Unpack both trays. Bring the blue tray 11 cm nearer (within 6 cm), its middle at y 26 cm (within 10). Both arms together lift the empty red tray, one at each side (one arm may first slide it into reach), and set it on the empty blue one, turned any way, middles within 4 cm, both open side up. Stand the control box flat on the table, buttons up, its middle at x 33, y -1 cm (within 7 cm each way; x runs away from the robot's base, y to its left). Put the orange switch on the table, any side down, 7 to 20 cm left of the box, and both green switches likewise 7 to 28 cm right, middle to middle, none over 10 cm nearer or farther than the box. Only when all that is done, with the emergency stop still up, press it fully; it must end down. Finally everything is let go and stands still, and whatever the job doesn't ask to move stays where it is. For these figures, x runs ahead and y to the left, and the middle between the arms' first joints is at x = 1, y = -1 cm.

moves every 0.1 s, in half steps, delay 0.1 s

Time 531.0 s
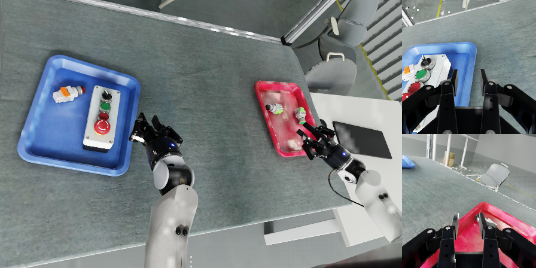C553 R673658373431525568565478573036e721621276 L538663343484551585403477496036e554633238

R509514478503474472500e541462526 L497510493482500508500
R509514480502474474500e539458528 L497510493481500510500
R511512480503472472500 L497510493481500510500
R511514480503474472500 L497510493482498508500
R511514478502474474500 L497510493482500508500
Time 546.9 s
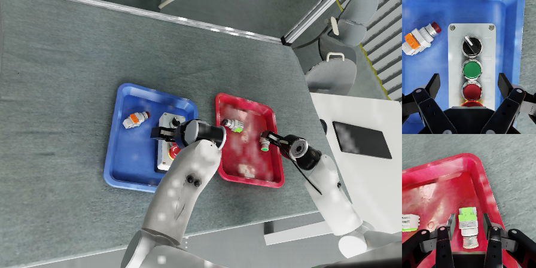C553 R654680368504581559596514474048e680630278 L559671337505594533400504505087e544623260

R500508500 L505516497
R500508500 L505516497
R498508500 L505516497
R500506502 L503510497
Re506498508 L503504497
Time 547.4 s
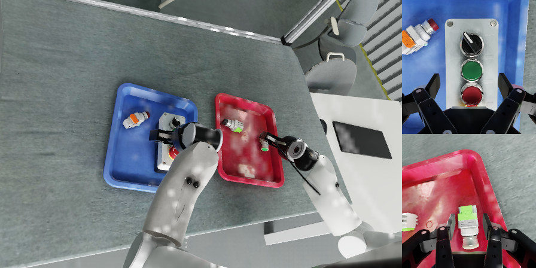C553 R654682367504581559596514474048e679630278 L559674337505594533400504505087e545624259

Re508498508 L502502499
R505498503 L502502499
R506498501 L502502499
R504498501 L502502499
L502502499
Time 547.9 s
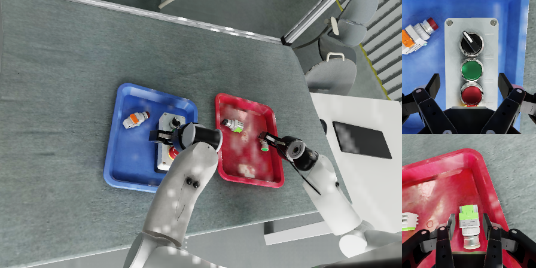C553 R654682368503581559596515474048e680630279 L559674336506594533400504505087e545624259

hold
R502500500500502498460 L502502500500500500460
R500500500500500498460 L502502500500500500460
R498500500500500500464 L500500500500500500460
R498502500500500500469 L498500500500500500460
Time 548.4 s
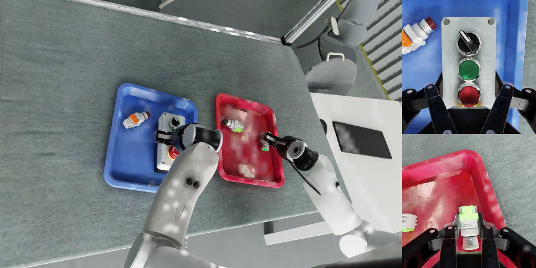C553 R654682368504581559596514474031e680630279 L560674336506594533400505505069e546624259

R500502500500500500469 L500500500500500500460
R500500500500500500469 L500500500500500500460
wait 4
R500488500 L500484500
R502478499 L500470500
R510462494502496500490 L514456495502512500490
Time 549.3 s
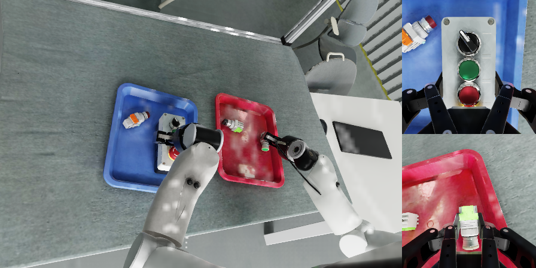C553 R654681367504581559596514474031e681630279 L560673336506595532400505505069e545624259

R515456487500490500490 L527450490504522501490
R524468475500480498490 L539464483504530501490
R529480466503474497490 L544480478502536500490
R533492456500472498490 L548488472500538500490
R531494454500472498490 L547488474500538500490
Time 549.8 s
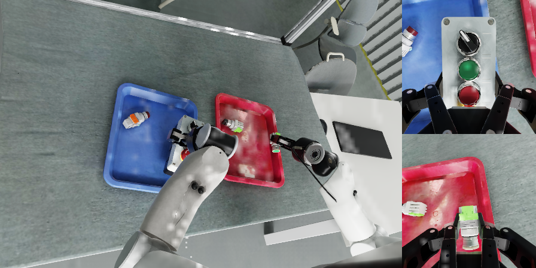C553 R657672362494580559598515490031e693631275 L568665331514594530405504530069e542623257

R533496455500472498490 L547490474500536500490
R531498454499472498490 L547492474502536500490
R533500456499472496490 L549492475502538500490e484488506
R531502456500472498490 L549494475500538500490e485486511
R531502456500472498490 L546492480502536500490
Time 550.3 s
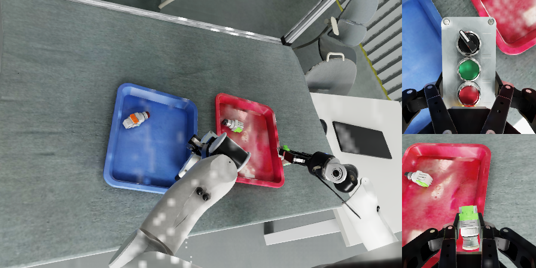C553 R662671351478581555597515517031e710629266 L580665324523595523421505561069e539622257

R533502455500472498490 L548492479502536499490
R533500456500472498490 L551494477502538499490
R531502456500472498490 L551494477502538499490
R529504456500472498490 L553494478502538499490
R531506456500472498490 L553494478502538499490
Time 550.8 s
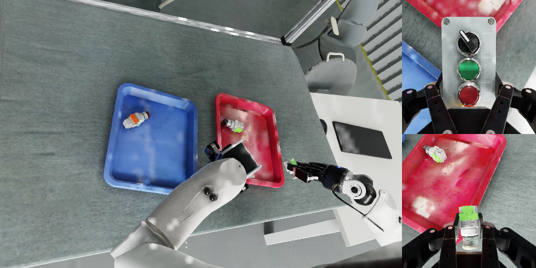C553 R668671341464580548589515542031e725622260 L591665318530595513446505584069e539620260

R531510458500470498490 L555498478502538499490e506490528
R531512458501470496490 L553502478502536499490e508490529
R531518458499472496490e536470486 L548506481502536500490
R529522457499472498490e531472489 L550510479502538499490
R525522463500476500490 L548512481502536499490
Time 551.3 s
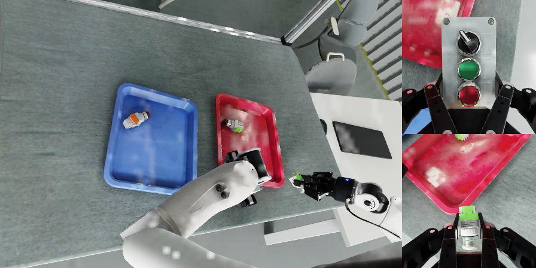C553 R673674330453580536575514565031e735614256 L604667313533594503478505597069e542619265

R522522468500480498490 L541510485502530500490
R516520475499482498490 L533506489500522498490
R510518484499490498490 L522510495500514498490
R505516495 L511516498502508500490e499486522
R501514496 L508514500e494482523
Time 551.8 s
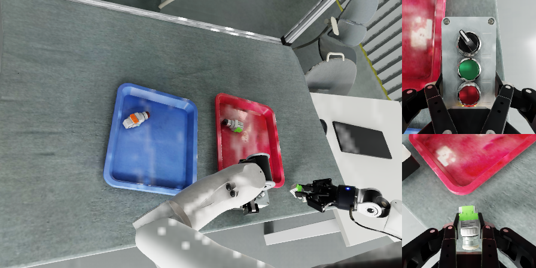C553 R677679324449581529565514575031e739610256 L612671309533594495499505600069e546619269

R499512498501498502490 L503508507502504500490
R499510498 L503508505
R499510498 L506508501
R497510497 L508508500500504500490e501488515
R496510499500498500490 L508510500e500486518
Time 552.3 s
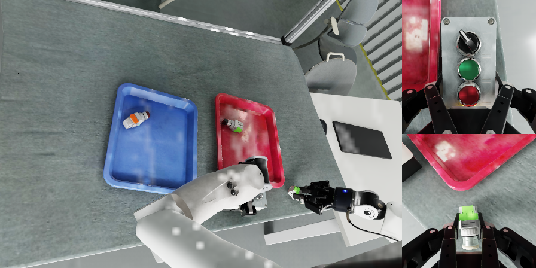C553 R678682323448581529564514576031e738611256 L612675309533594495501505600069e546617271

R496504499 L503500507
L501498504
hold
hold
R498500500500500500531 L500498502502500500516
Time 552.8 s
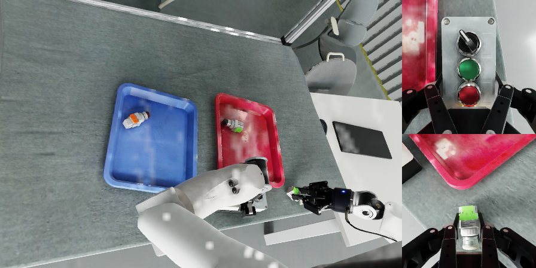C553 R677683323448581528564514576031e738612256 L613675309533594494503505600069e546616273

R498500500500500500531 L500498502502500500516
R498500501500500500526 L500498502500500498513
R500500502500500500508
hold
hold
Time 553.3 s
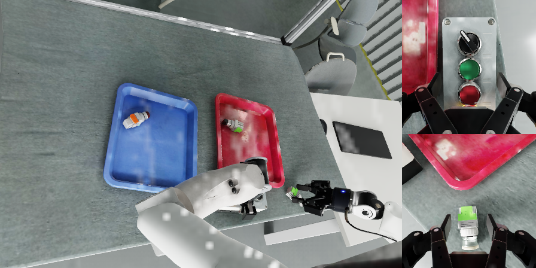C553 R677683323448581528563514576061e738612256 L613675309534594495503505600084e545615273

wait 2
R502488500 L500486500
R504476501 L500470500
R503462507 L497450503
R502456509502498499500 L495440505
R488460518504494499500 L480442516503496503500
R478472524505492497500 L466448523505492503500e466468513
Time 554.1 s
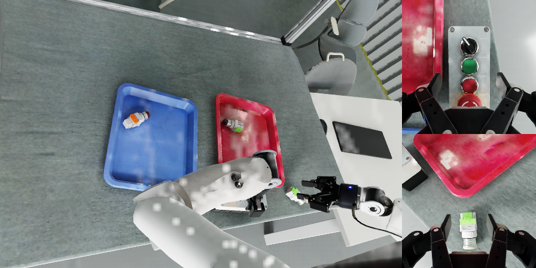C553 R676675325448581528563513577061e739610257 L612665310533594495502505600084e542613275

R465482533509492498500 L452462528507490504500e460468505
R459490535509492498500 L443474532507490504500
R455494534509490498500 L441482531507488504500
R456494537509490498500 L441484533507488504500
R456496537509492498500 L441486533507488504500
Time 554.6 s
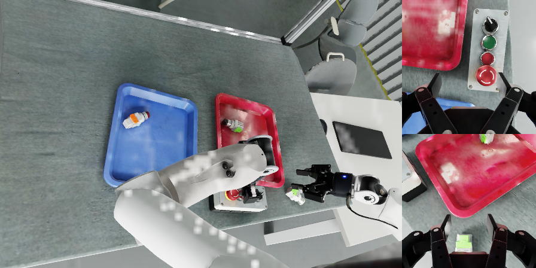C553 R668672332448581529557507582061e735613264 L600657316531595503493499600084e534606275

R456494537509492498500 L441488533505486503500
R455494534509490498500 L439492533505486503500
R456494537509490498500 L439496533507488504500
R457496535509492498500 L439498533507488504500
R457496535509492496500 L439498533505488503500
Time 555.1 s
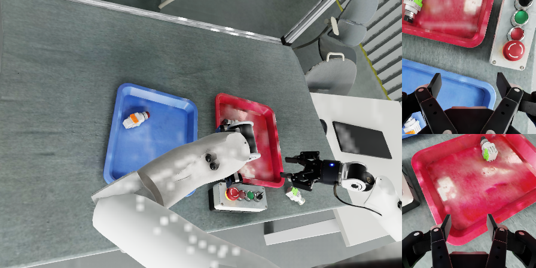C553 R657672341448580531550499587061e727618273 L585654324528595512482493598084e526602272

R457496535509490498500 L439500533505488503500
R456494537509490498500 L439500533507486504500
R457494535509492498500 L439500533507486504500
R455494534509490498500 L439502533505488503500
R455494534509490498500 L439504533505488503500
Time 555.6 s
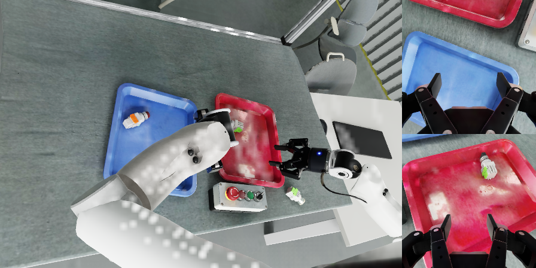C553 R647672349449579532543491590061e719620281 L570654332523595520471487595084e522599269

R454492536509492498500 L439504533507488504500e484480496
R455494534509490498500 L439508531507488504500e486482499
R455494534509490498500 L439512533507486506500
R457494535507492497500 L442518529505486503500
R455492534507490497500e469484546 L444520530505488503500
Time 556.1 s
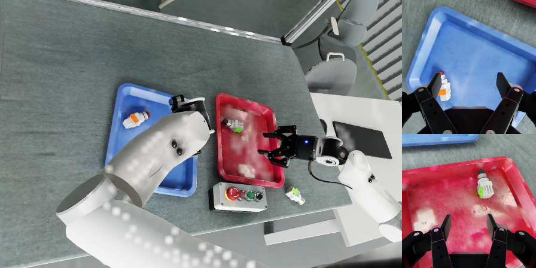C553 R637671357449579534535484592061e710620289 L556656339518594528462481590084e519596268

R455492534509490498500e470480546 L444526528505488503500
R458490537511492498500 L450530527505488503500
R472494522506494499500 L474520514503492503500
R475496517504494499500 L479520511502494500500
R476498521505494497500 L474524514504494501500
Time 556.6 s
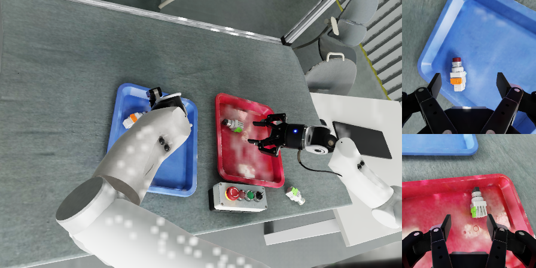C553 R627670365448578535528477593061e702617299 L543661346512593535453475585084e520596268

R471494520504494499500 L472526514503492503500
R481496512 L488516505
R486498509502498500500e493484519 L491514504e502494509
R487500509502498499500e495482521 L488514507502498500500e502494509
R492496517505496497500 L485510511502496500500
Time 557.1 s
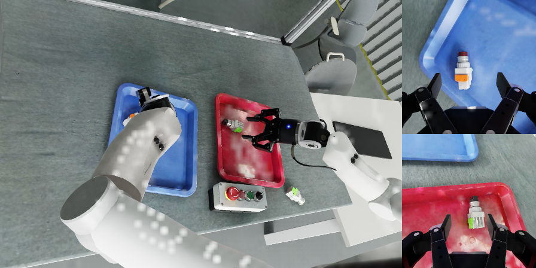C553 R622670368447578535524475594061e697615303 L537666349510592537450472582084e521597270

R493496513 L490510506502496500500
R490498508 L493508504
R490498506502498500500 L493510504
R490498506 L493510504500498500500
R490498506502498499500 L493508504
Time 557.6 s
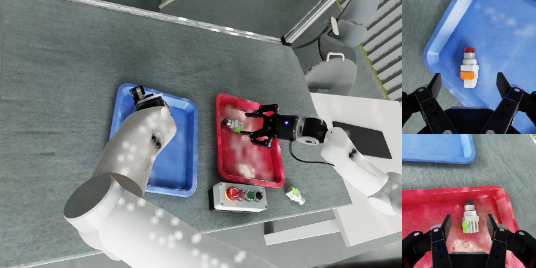C553 R620670371448577536522472593061e695613305 L534668350509592539448471580084e522597271

R493500504 L497506503
R496500501
Re504492507
Re504492507
R503496505
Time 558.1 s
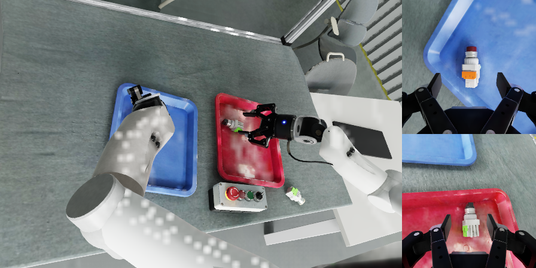C553 R618670371448577535521472594061e694612306 L533669351508592539447471580084e523597271

R503498503
hold
hold
hold
hold
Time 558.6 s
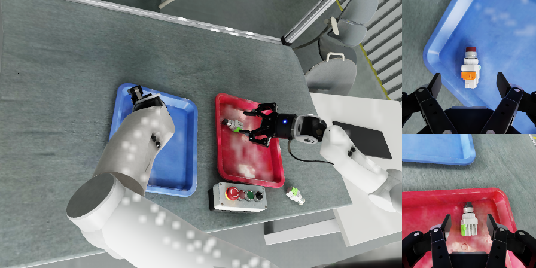C553 R619670371448577536521471593061e694612307 L534669351508592539447471580084e523598271

hold
R499514506500506500500 L497514505502500500478
R497528512500512500500 L494528509502500500478
R495522503500508500500 L497522503498500500486
R494520499 L500522502
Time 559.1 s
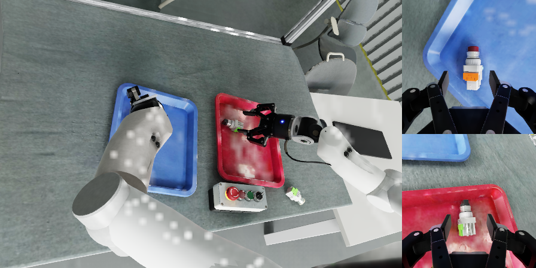C553 R619672373450577539526471592061e692612307 L533672352508591540447470580063e525598273

R499524504 L497522505
R497522503 L499520506500502500500
R497516503 L499516506
R498514501 L499512504
R498512501 L499512504
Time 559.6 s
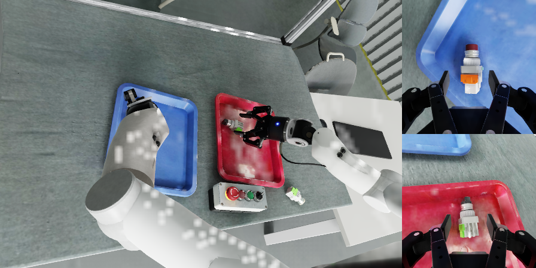C553 R620677374450577539527471592061e689613306 L532676353509592539448471580062e528600275

R495512503 L497512503
R495512503 L499512504
R496508501 L499510504
R496504499 L501504502
hold
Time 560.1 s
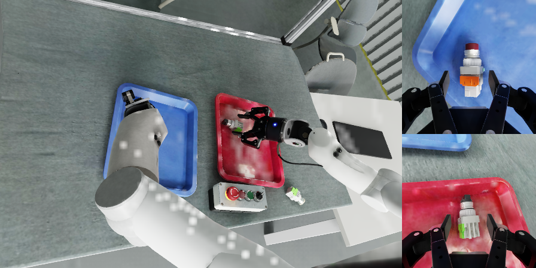C553 R620680375450577539527471592061e687613307 L531679354509592539448471580062e531601277

hold
hold
R498500500500498500460 L500500500500502500460
R498500500500498500460 L500500500500502500460
R500500500500500500460 L500500500500500502460
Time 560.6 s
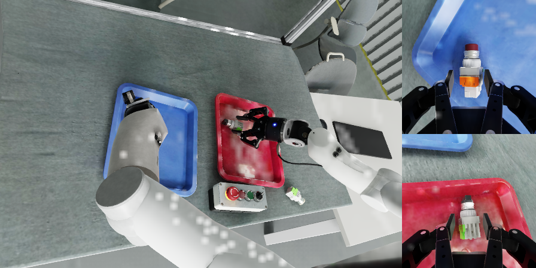C553 R619680375450577539526471592042e687613307 L531679354509592539448471580042e531601277

R500500500500500500466 L500500498500500500467
R500500500498500500466 L500502498500500500467
R500500500500500500466 L499502498500500500467
hold
hold
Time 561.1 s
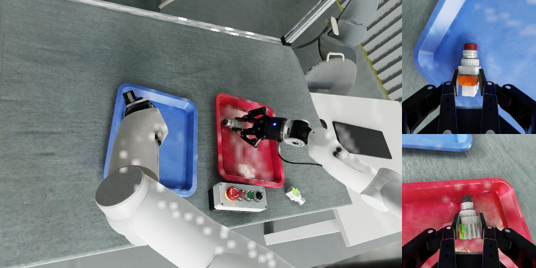C553 R619680375450577539526471592035e687612307 L531679354509592539449470580033e531601277

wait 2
R499486494 L503488495
R498472489 L506476491
R509460481 L508464483
R515452473 L512456476
R525456463 L515466462500502500490
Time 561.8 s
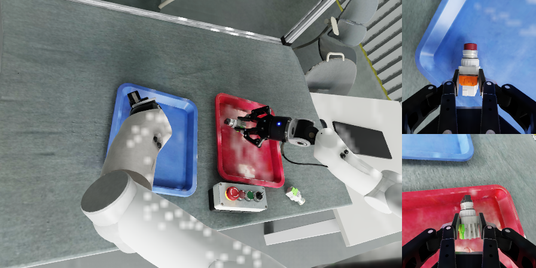C553 R618673371449577539526471592035e693613305 L534674352509592539449471581032e526600273

R533462458 L519478455500504500490
R538470453 L522488450500504500490
R536472453 L524488450500504500490
R537476449498500500490 L524490450500504500490
R537480447 L524492450500504500490
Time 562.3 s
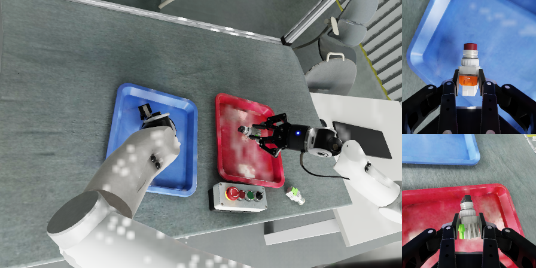C553 R625663360449577539526471592035e707614299 L541669340510592539452471583032e518598263

R542490446 L525494448500504500490
R540496444 L525496448500504500490
R541500442499498498490 L525500448500504500490
R541502442 L525500448500504502490
R542506444 L525500448500504502490
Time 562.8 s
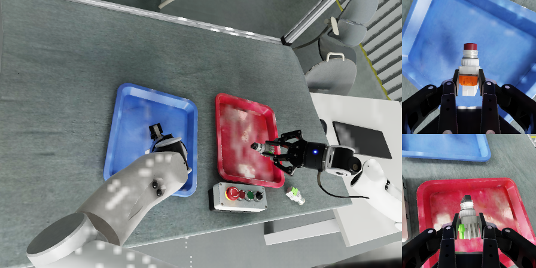C553 R633659345448577537525471593035e720614291 L548668327512592539455470584032e514598255

R541506442 L527500449500504500490
R539506441 L527500449500504500490
R539506441 L527500449500506500490
R539506439 L527502449
R539506439 L527502449500504500490
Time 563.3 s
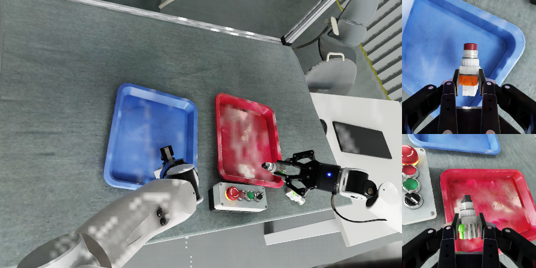C553 R641659332448577538525471592035e729612283 L555668316513591538458470586032e512598249

R537506439499498498490 L529504447498506500490
R537504439 L527506449
R539508439e536480451 L526508451500504500490
R539514439e534480451 L529512449
R530536450 L529516449500504500490e507518471
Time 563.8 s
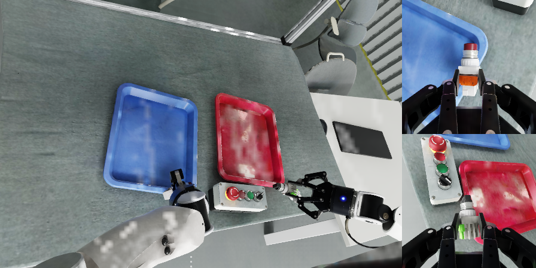C553 R650660316448577538524471593035e739607272 L562669302515591538462470587032e512600243

R521554464498498500490 L529518449498506500490
R512560482 L528518453
R506554493 L523516462500504500490
R500542500 L520512470
R500524500 L512506484
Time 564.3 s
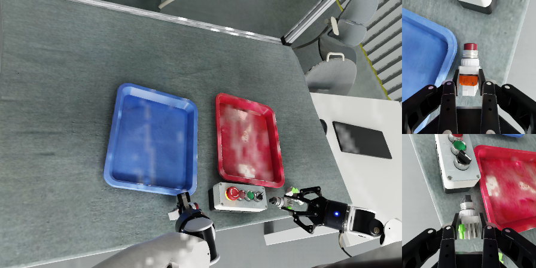C553 R654672310448577537523471593035e740608266 L568673291516592537466470589032e513604237

R500520502 L505510497
R501522504 L501516502
R499520504 L501516502
R499516506 L501512502
R499514506 L501510504
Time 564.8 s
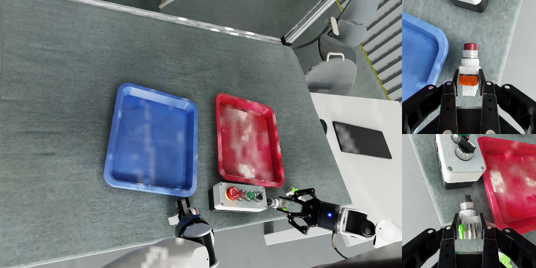C553 R654677311448577536523472593035e738610266 L569677290516592537466470589032e515605237

R501512504 L501510502
R499512504 L501510502
R499514504 L501510502
R499508504 L501506504
R499504504
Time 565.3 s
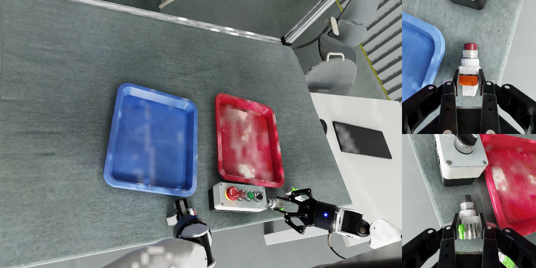C553 R654680311448577536523472593035e737611266 L569679290516592537466470589032e515606237

hold
hold
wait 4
R500500500500500500516 L500500502500502500516
R500500500500500500516 L500500502500502500516
R500500500500500500513 L498500501500500500513
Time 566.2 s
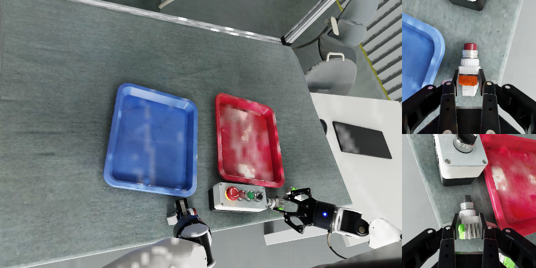C553 R654681312448577537523471593036e737611266 L569680290516592537466470589032e516607237

hold
hold
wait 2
R499486496 L503486497
R498470489 L504472491
R504456493497506503500 L510454494500496498500
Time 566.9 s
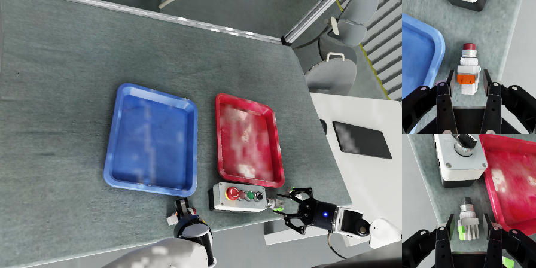C553 R653679311448577536523471593049e737611266 L570678289517592537466470589046e515606237

R509450498494514507500 L511444496499494496500
R514466510491522512500 L517452523499486487500
R516484518488528516500 L518466547498478481500
R519496525488530516500 L523476559499476479500
R519502525490530516500 L523482561499474479500
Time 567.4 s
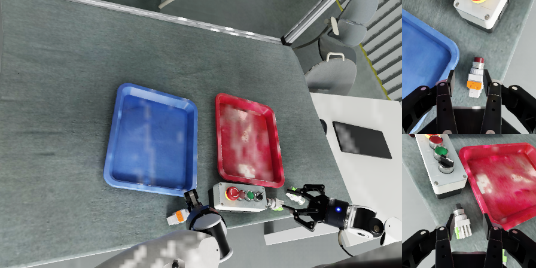C553 R655670314446574541542482589049e740608263 L573668294521590537452477585046e515605239

R517504525490530516500 L524486563499474479500
R515504524488530518500 L524488563499476479500
R514502526488530518500 L526490564499476477500
R514502526488530518500 L526492564499474477500
R514504526488530518500 L524496563499474479500
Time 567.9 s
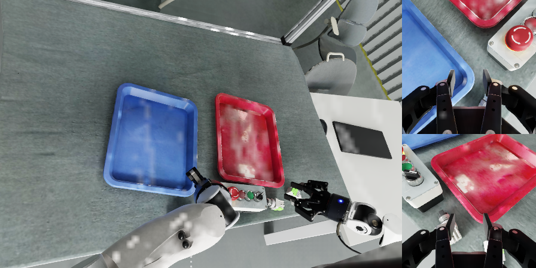C553 R660670321447570548566499575049e739610260 L579666308529586541430490571046e521611245

R514504526488530518500 L526498564497476479500
R514502526488530518500 L526498562497476477500
R514502526488532516500 L526496564499474477500e547534519
R514502526488532516500 L526498562497474479500e549532520
R512502526488530518500 L529504558495474476500
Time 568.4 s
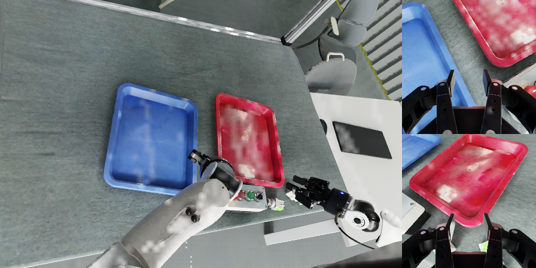C553 R664671328450567555583518553049e736613256 L585666324535581547415507552046e530618251

R514504526490530518500 L527504560497474477500
R514504526490530518500 L526504562499474477500
R514504526488530518500 L527506560499474477500
R514502528488530518500 L527508560497474477500
R512502526490528518500 L526510555497478479500
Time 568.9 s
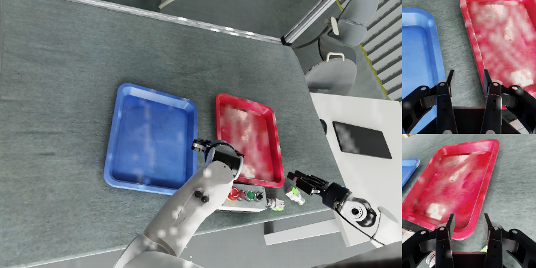C553 R667672335456565561589537526049e731618253 L591668339538575554408526529046e542623257

R509502521490524514500 L524508547498482483500
R508502516493520511500 L518506535499484487500
R504500507497510505500 L512502519500492492500
R504500507497508505500 L510504517499494494500
R506502510494510507500 L508506520497492493500
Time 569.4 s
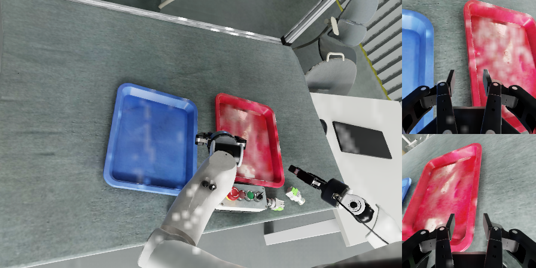C553 R669672339459565564588547509049e727621252 L595671348539571558409537516046e552625262

R506502510495510505500 L512504519498492491500
R504500507497508503500 L508502516499494494500
R503500505497506503500 L507502512501496494500
R503500505497506503500 L507502512501494494500
R504500507497506503500 L507504512499494496500
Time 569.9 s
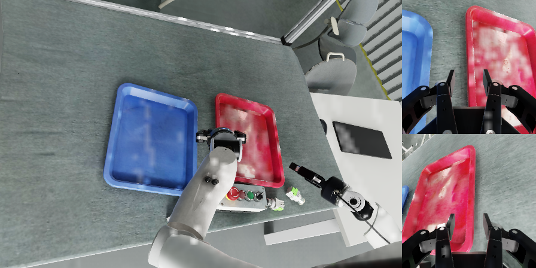C553 R670672341461565565586550501049e725622252 L597672352540569561410542510046e556625264

R504502507497506505500 L508504510499496496500
R503502505 L504500507
L503500503
hold
hold
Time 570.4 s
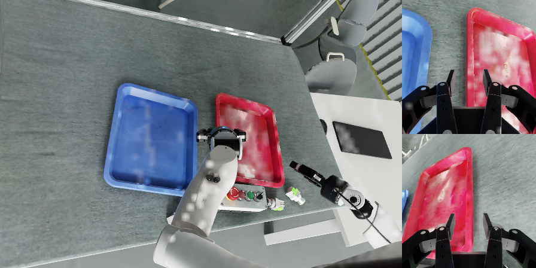C553 R671673342462565565585552497049e724623252 L598673354539569561411544508046e558625265

hold
R492512498500500500486 L508510500500500500490
R486524499500500500486 L514524501500500500490
R488518499500500500491 L513518499498500500493
R490514500 L511514498
